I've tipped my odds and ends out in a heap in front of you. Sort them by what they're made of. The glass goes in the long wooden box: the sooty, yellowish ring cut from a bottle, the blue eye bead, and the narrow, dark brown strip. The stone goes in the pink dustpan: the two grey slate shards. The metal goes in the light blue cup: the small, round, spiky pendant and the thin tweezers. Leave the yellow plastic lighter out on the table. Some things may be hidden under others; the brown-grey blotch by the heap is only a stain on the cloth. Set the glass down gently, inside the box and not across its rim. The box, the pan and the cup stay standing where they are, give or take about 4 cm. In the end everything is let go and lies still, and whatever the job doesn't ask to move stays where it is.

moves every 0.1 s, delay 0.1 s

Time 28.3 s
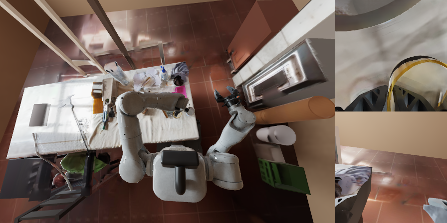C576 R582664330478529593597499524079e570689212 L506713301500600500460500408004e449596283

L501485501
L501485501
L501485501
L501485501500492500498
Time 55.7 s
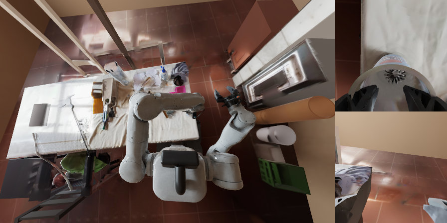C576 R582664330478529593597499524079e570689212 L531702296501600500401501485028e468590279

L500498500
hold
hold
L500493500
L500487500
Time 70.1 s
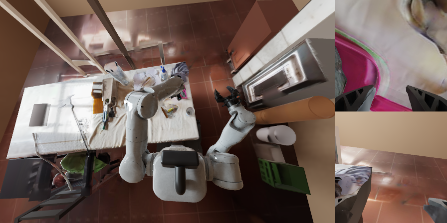C576 R582664330478529593597499524079e570689212 L496708333493599509413499451034e464590280

L461497458497503500500e483469484
L464497454496502499500e484471483
L469496454496502498500e485474483
L474496455496501498500e486477483
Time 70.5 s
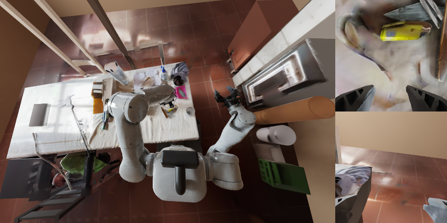C576 R582664330478529593597499524079e570689212 L482707317496600505411499455034e457579274

L479496458497500498500e487481485
L484496464497500498500e490485487
L489497473497500498500e493489490
L493498484e496493494
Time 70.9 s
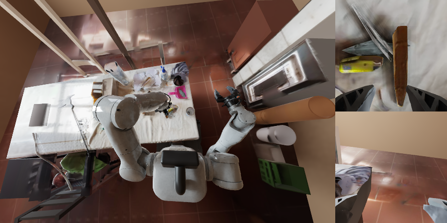C576 R582664330478529593597499524079e570689212 L475706300500600500410500455034e453571268

L496499493e498497497
L498499499
hold
hold
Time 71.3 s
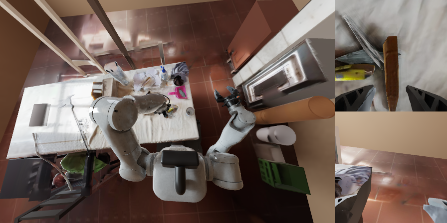C576 R582664330478529593597499524079e570689212 L474706298500600499410500456034e452571268

hold
L498505502501499500500
L497511504500497500500
L497515502499497500500
L498515502
L499515500
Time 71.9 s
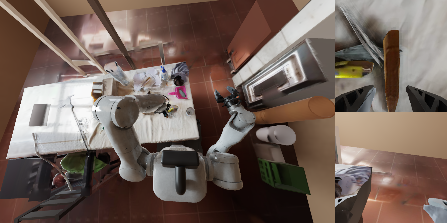C576 R582664330478529593597499524079e570689212 L473710299500600500412500453034e452573270

L499515500
L499515499
L499516499
L500512499
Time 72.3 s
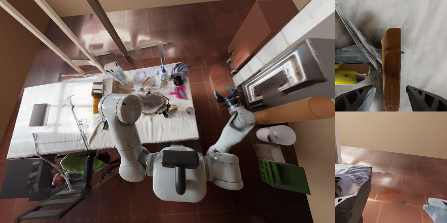C576 R582664330478529593597499524079e570689212 L473715300500600500412500453034e453577273

L500508499
L500504500500499500479
L499502500500499500479
L500501500500500500489
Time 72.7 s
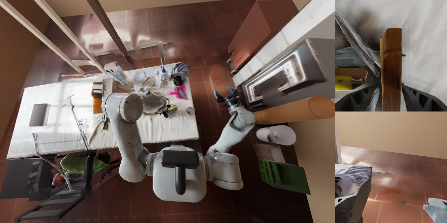C576 R582664330478529593597499524079e570689212 L473718299500600500412500452022e453579275

L500501500500500500494
L500501500500500500494
L500501500500500500494
L500496500500500500504
L500491499
L500488499
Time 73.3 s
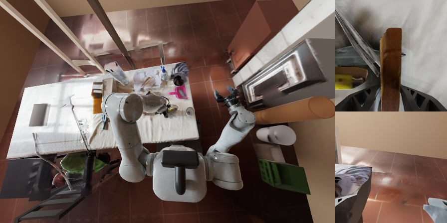C576 R582664330478529593597499524079e570689212 L473717300500600500412500452020e453579274

L501488499
L501487500501508500500
L502487500502516501500
L502492500501511500500
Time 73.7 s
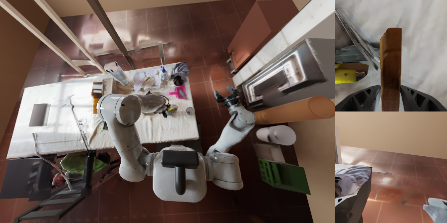C576 R582664330478529593597499524079e570689212 L472712300500600501409500460020e453575272

L502497499
hold
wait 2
L498499504501501500500e500500500
L494499517503503499500e500501500
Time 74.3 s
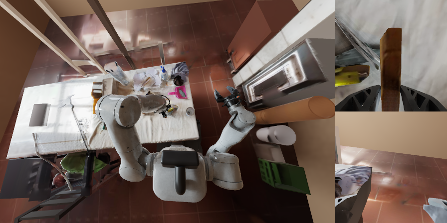C576 R582664330478529593597499524079e570689212 L473711300500600502406501466020e453574270

L487497534506507497500e499502502
L478495546508510497500e497503503
L467493548507512498500e497504503
L458490545505513499500e496505504
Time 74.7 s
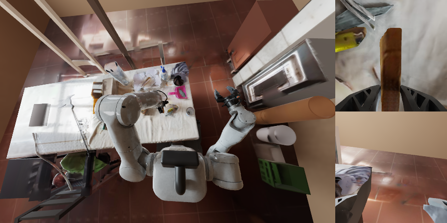C576 R582664330478529593597499524079e570689212 L466709316506599511402508482020e452574271

L449488538503512502500e496505504
L444486529500511504500e496504504
L443484519498510505500e496504503
L447484513497507506500e497503503
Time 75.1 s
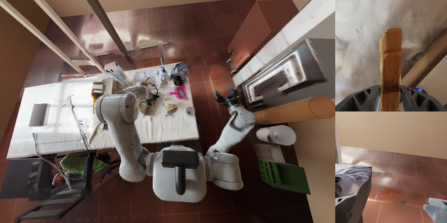C576 R582664330478529593597499524079e570689212 L448704327506599510400506499020e451576272

L457487507497504505500e498503502
L473492504498502503500e498502502
L488498501e499501501
L498501500
